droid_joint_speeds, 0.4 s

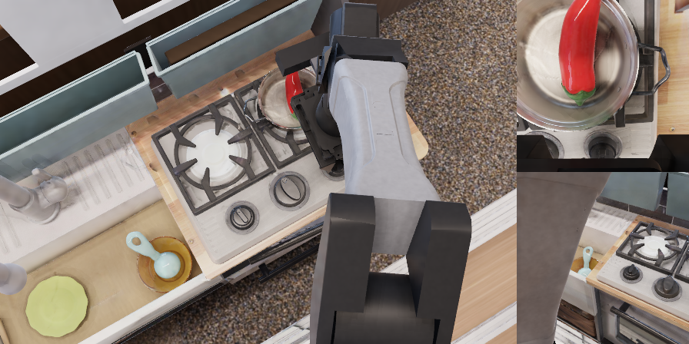R joints -34 113 79 -55 -2 -28, 262 -196 30, 5 2 -100, -11 -99 -3, 35. Camera 150 -1 767, 21 -12 -97, -50 -87 0

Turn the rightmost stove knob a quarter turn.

[0.00, 0.00, 0.00, 0.01, 0.00, 0.00, 0.53]
